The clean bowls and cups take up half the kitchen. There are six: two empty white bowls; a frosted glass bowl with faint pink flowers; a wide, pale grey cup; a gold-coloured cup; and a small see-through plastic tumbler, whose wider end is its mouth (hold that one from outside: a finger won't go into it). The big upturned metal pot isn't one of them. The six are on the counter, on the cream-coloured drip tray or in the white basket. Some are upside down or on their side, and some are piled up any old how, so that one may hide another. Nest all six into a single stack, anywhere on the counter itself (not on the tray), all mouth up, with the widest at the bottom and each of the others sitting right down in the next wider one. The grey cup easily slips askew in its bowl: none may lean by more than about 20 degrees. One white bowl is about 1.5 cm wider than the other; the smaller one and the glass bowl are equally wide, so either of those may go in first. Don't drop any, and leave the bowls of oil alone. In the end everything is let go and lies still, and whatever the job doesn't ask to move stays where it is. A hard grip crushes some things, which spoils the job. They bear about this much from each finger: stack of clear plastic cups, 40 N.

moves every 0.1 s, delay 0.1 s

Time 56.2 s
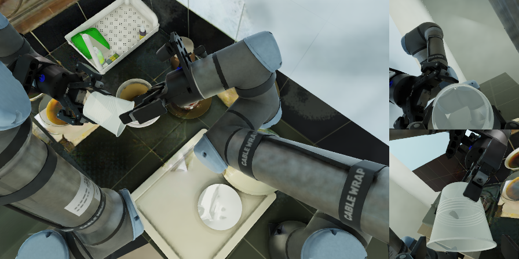C568 R464614303410539480510562578088 L454613304584489447457548423065

R485506496
R490504498
R494502499
R497501500
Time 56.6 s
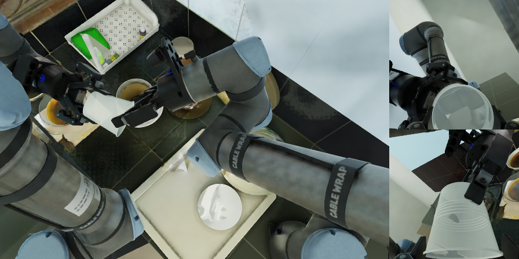C568 R461616302410539480510562578088 L454613304584489447457548423065

R499500500500500500460
R500500500500500500460
R500499500500500500460
hold
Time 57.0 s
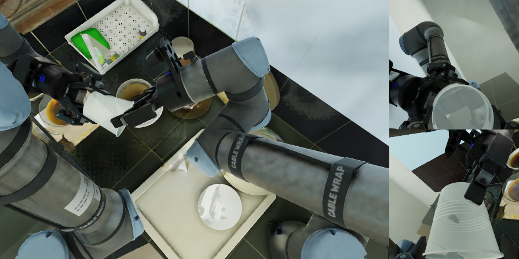C568 R460616302410539480510562578084 L454613304584489447458548423065

R500500501500500500460
R500500501500500500460
R500500501500500500460 L500500499500500500514
L500500499500500500514
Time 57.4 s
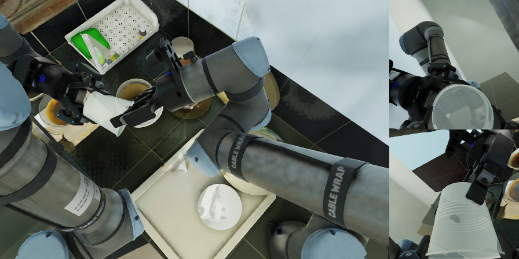C568 R460616302410539480510562578080 L454613304584489447458548423065

L492501504500500500514
L485501509500500500514
L471503516500500500513
L460504522
